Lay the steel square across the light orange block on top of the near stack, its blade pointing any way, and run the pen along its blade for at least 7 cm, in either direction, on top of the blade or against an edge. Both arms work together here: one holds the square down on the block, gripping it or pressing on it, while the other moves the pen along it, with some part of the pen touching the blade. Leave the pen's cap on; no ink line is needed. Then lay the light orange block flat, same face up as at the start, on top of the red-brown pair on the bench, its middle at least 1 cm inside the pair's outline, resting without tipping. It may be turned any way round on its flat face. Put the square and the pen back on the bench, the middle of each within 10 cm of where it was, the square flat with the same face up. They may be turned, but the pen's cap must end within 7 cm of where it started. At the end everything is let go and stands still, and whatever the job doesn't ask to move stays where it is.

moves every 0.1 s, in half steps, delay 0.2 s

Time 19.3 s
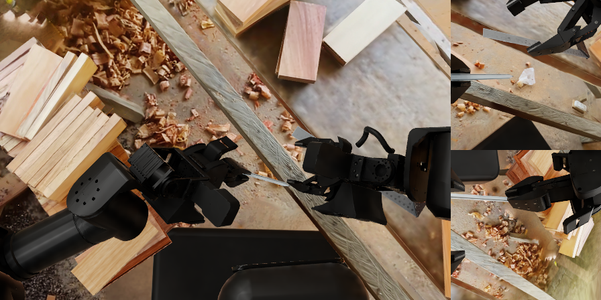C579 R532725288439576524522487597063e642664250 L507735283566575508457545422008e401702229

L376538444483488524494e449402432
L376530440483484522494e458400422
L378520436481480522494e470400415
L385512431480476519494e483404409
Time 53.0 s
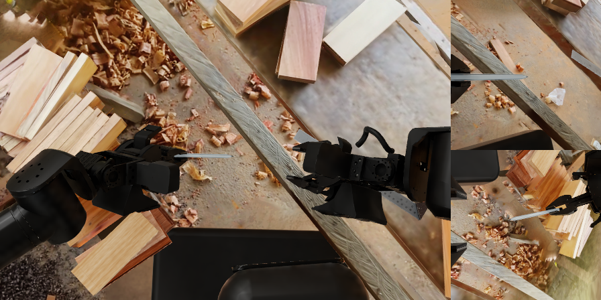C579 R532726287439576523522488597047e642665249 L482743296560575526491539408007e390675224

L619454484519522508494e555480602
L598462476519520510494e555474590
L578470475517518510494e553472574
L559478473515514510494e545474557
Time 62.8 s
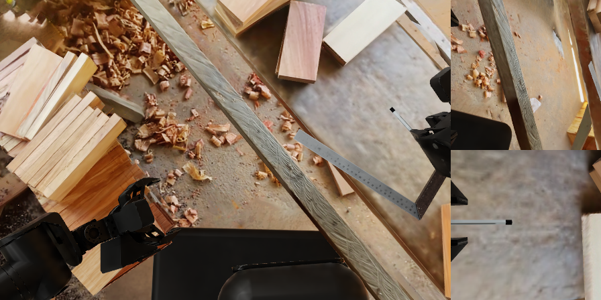C579 R600737307478593528578500563035e649664227 L469762270568564537542508410104e387671200

L384512409488466503500e520430431
L404504423491472505500e520438449
L430498440492480503500e518452466
L459496465496488502500e510472483
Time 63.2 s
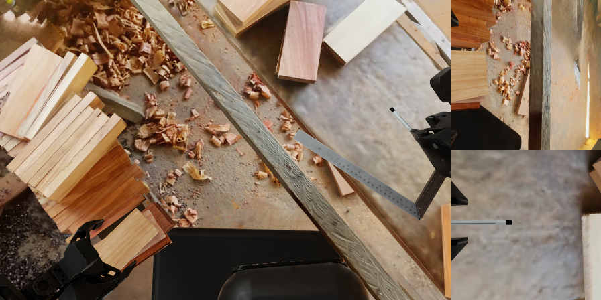C579 R600737307478593528578500563035e649664227 L443765251556568548565501424104e389658182

L484500486e503490494
hold
hold
hold
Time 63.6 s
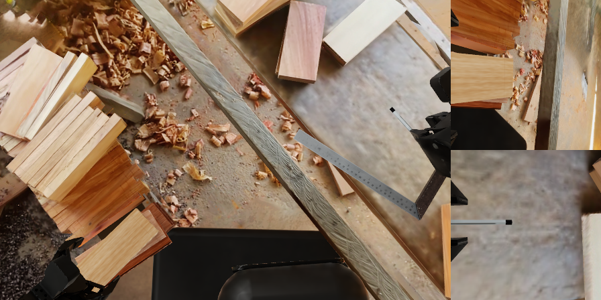C579 R600737307478593528578500563035e649664227 L436765245551570550571500429104e391652178

hold
L500510500500500500492
L500522498500500500492
L500536496500500500494
L500544496
L500544496
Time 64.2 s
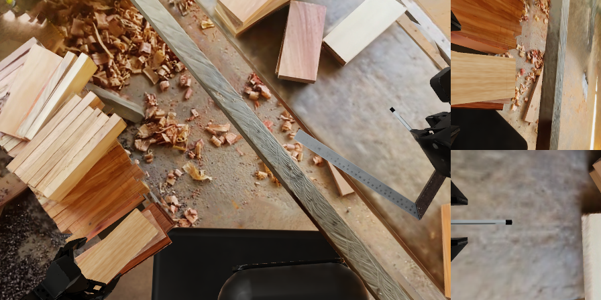C579 R600737307478593528578500563035e649664227 L436768245551570551571500429097e391654180

L500540498
L500528498
L500518498
L500512500
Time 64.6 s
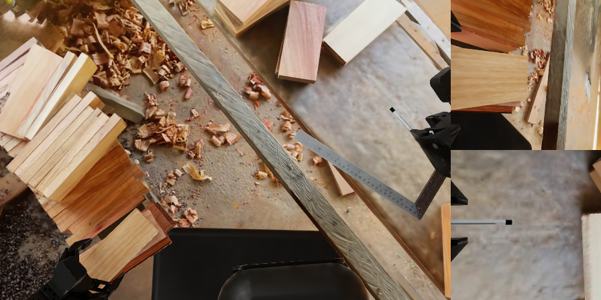C579 R600737307478593528578500563035e649664227 L436776244551570551571500429096e388661184

L500510500
L500504500500500498460
L500502500500500500460
L500500500500500500460
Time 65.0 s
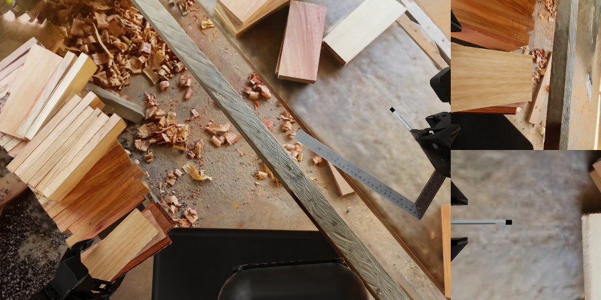C579 R600737307478593528578500563035e649664227 L436779244551570551571500429092e388663186

L500500500500500500460
L502500500500500500460
L502500500500500500460
L500478500
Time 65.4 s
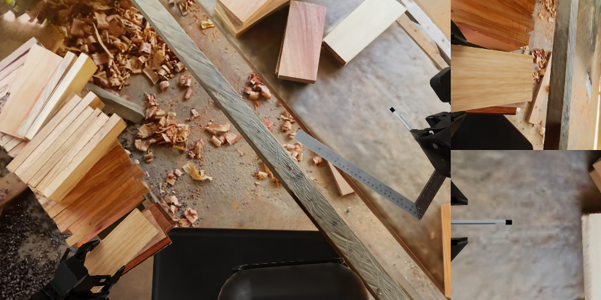C579 R600737307478593528578500563035e649664227 L436779244551570551571500429074e388662186

L500456500
L502442504
L505440505
L504464503
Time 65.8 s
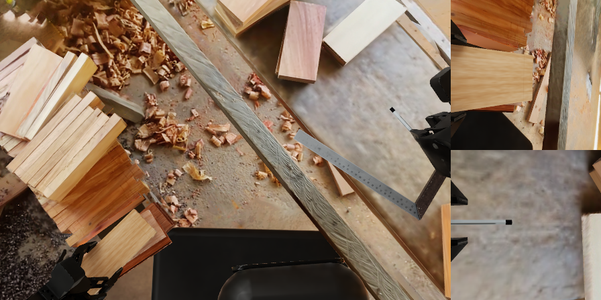C579 R600737307478593528578500563035e649664227 L435774244550570550571500429074e389658183

L502488504
hold
hold
hold
